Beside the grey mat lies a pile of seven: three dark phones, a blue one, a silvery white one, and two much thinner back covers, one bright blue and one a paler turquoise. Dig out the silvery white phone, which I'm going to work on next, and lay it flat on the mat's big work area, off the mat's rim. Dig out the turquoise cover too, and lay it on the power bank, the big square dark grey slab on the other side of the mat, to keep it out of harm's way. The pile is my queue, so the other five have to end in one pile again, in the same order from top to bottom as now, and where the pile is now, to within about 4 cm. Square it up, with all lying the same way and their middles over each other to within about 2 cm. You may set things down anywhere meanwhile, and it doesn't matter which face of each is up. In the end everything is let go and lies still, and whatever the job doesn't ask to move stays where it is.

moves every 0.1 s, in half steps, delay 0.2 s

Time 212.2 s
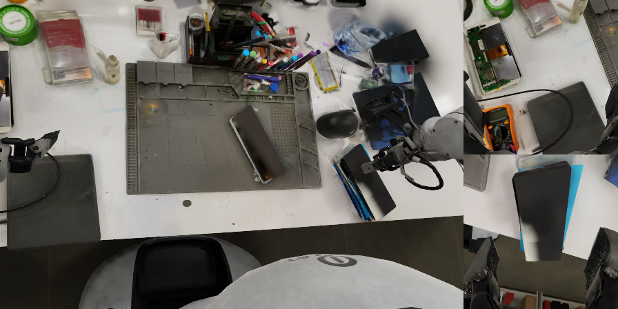C570 R640693295499600500588501548091e681598237 L462662298517561577598500478120e475646178

R511532483
R511536479
R511528483
R509516490
R507514495
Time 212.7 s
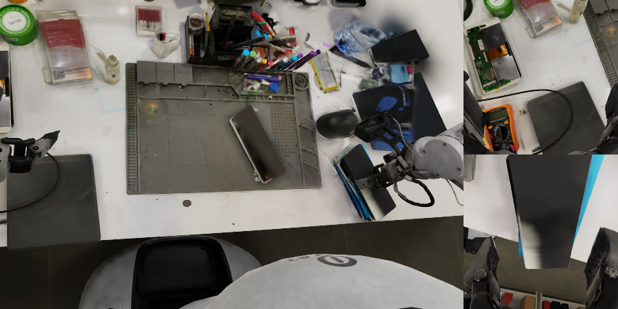C570 R641700290499600500587501549091e682598235 L462662298517561577598500478120e475646178

R508516499
R506516498
R504512500
R504512500
R504512500
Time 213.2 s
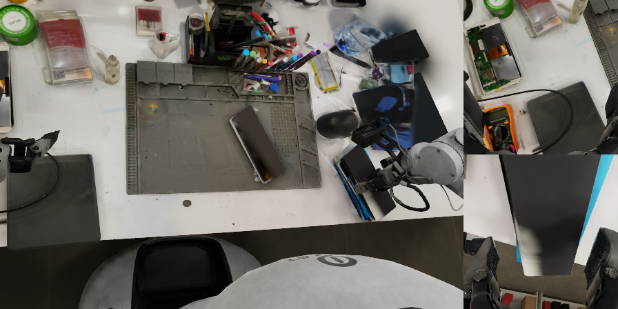C570 R642704289499600499587501548091e682599235 L462662298517561577598500478120e475646178

R504512499
R504510500
R503506501501498497460
R503502503501498497460
R503500501502498499471
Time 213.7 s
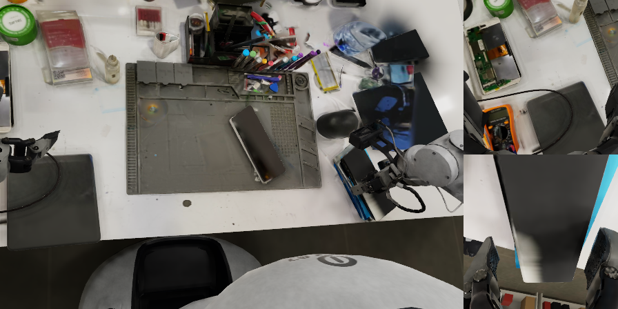C570 R642707288500600500587500549079e681600236 L462662298517561577598500478120e475646178

R503500501502500499483
R503500501502500499483
R503500501500500500483
hold
hold
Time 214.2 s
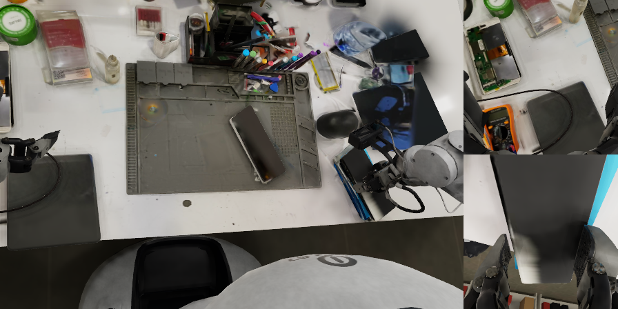C570 R642707288500600500587500549067e681600236 L462662298517561577598500478120e475646178

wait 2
R499474503
R494448502
R463450516
R438466521
R427476521
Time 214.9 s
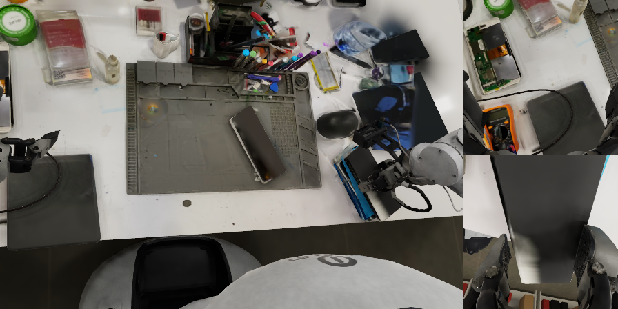C570 R641700289501600500588499548067e681599236 L462662298517561577598500478120e475646178

R427484521
R423492523
R420496522
R423498523
R423496523
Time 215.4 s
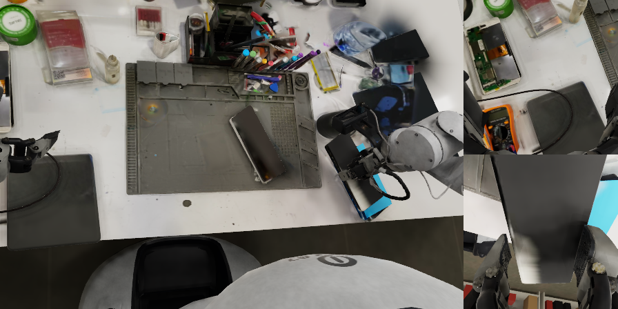C570 R624697294500600500588499548067e677603246 L462662298517561577598500478120e475646178

R422496521
R422496521e458530548
R422496521500500500490e454530549
R422498521
R422498521
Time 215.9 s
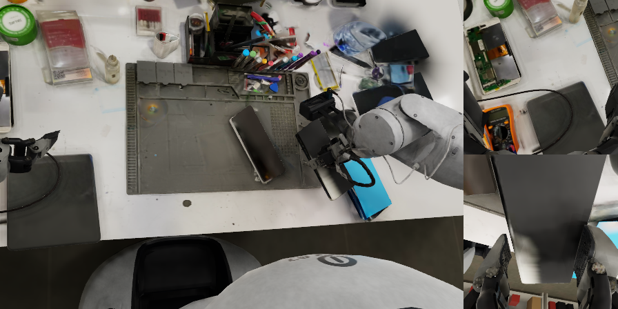C570 R608697299500600500588500548067e668608258 L462662298517561577598500478120e475646178

R426498524
R426496526
R426504526
R428512525
R439516519500500500490e445502536
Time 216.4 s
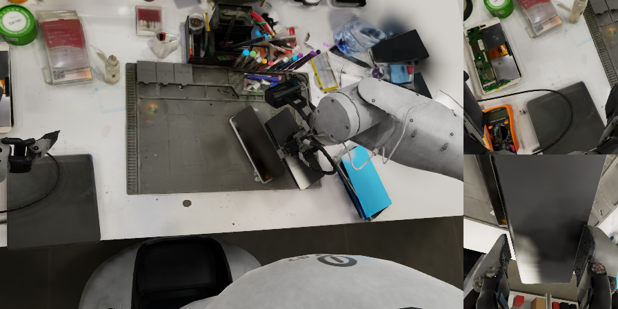C570 R588698305501600500588499548067e655614270 L462662298517561577598500478120e475646178

R457526510e458502524
R474530505
R482530503
R484524497
R488518496
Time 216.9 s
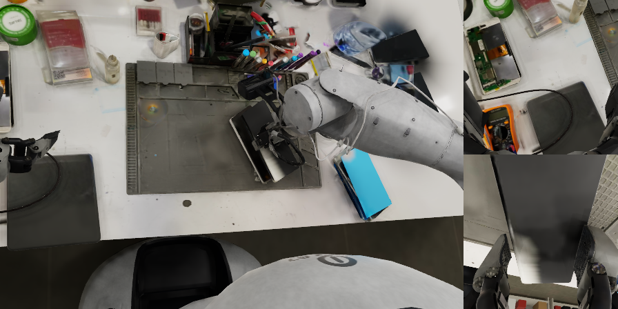C570 R578705309501600501588499548067e645616275 L462662298517561577598500478120e475646178

R492518497
R494516496
R494512496
R495510498
R495510498
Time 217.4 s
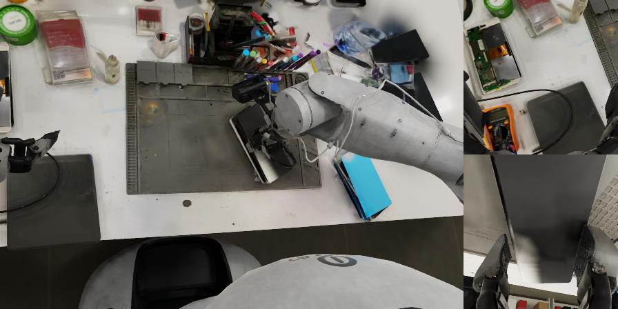C570 R577709309501600501588499547067e642619275 L462662298517561577598500478120e475646178

R495510498e495496504
R495510498e495496504
R496502500499500503526
R496498500499500503526
R497498497498500501520
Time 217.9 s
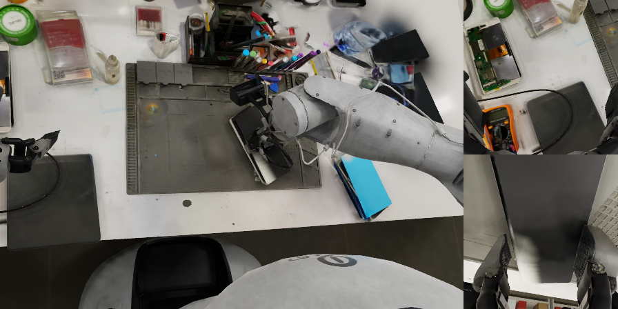C570 R577712309501600501588499548070e642619276 L462662298517561577598500478120e475646178

R497498497
R497498497
R494498496
R497498497
hold
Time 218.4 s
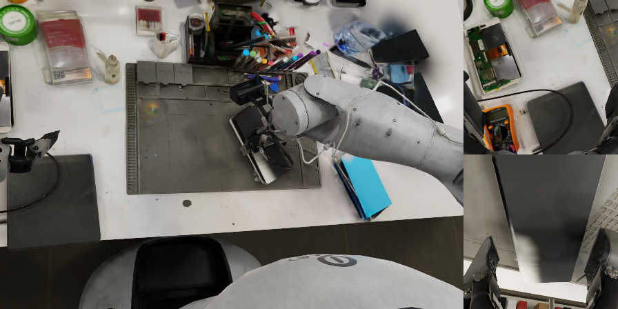C570 R577712309501600500588499548092e642619276 L462662298517561577598500478120e475646178

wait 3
R502470499
R504440499
R537422501
R565416497
R579446494
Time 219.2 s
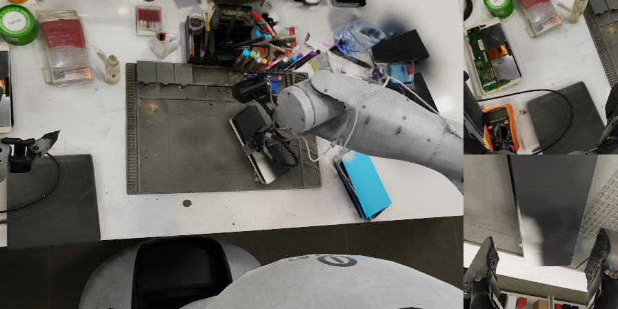C570 R578704307500600499588500548092e645616275 L462662298517561577598500478120e475646178

R574476493
R576492491
R554496495
R554496495
R566496492
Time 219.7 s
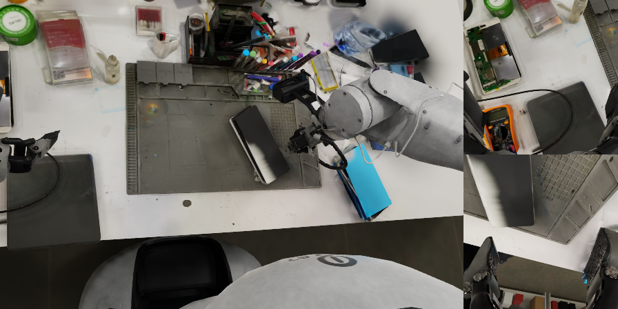C570 R595694305500600499588500548092e660608268 L462662298517561577598500478120e475646178

R579498494
R556498496
R556498496
R566498494e534476459
R581498493
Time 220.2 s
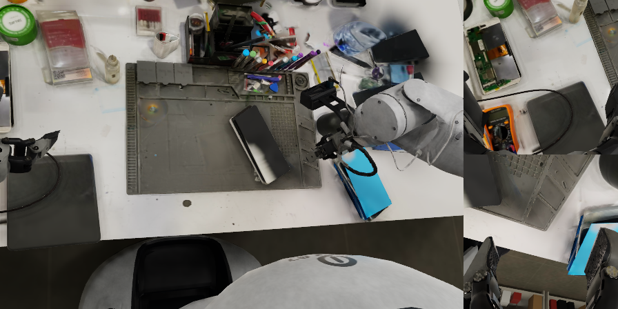C570 R609694302500600499588501548092e669604259 L462662298517561577598500478120e475646178

R555496494
R555498494
R560498494
R562498496
R551498498
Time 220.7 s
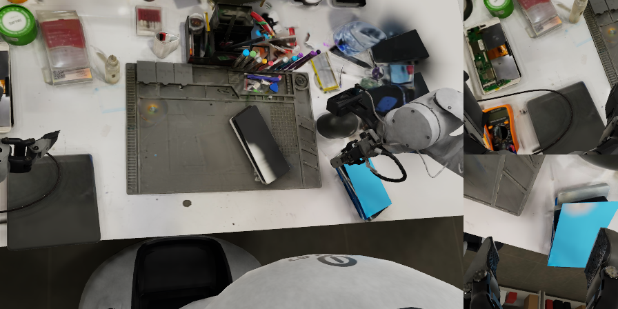C570 R624693300500600499588501548092e675600250 L462662298517561577598500478120e475646178

R538498498
R533498498
R530498499
R526500501
R522500502
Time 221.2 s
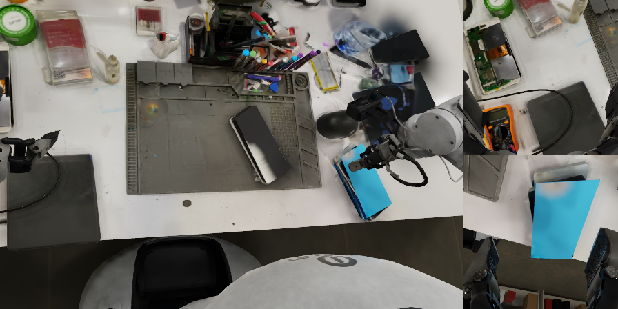C570 R634693298500600499588501548092e679598243 L462662298517561577598500478120e475646178

R520500501
R518500502
R518500502
R519500504
R518500502
